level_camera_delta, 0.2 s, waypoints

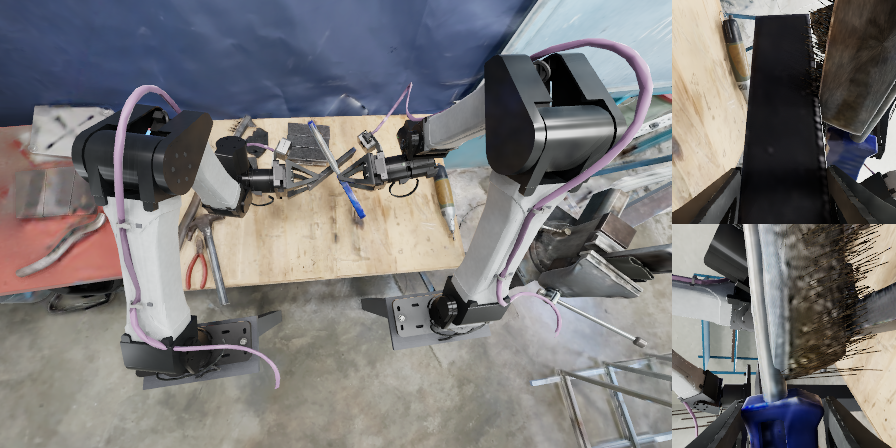R 50 517 254, -97 18 -15, 14 96 24, 38. L -24 561 269, 99 9 9, 10 -99 -11, 42. Camera 741, 6 96 27, 100 -6 0

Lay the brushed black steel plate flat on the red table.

R530510520498504493462 L500501499499501500458
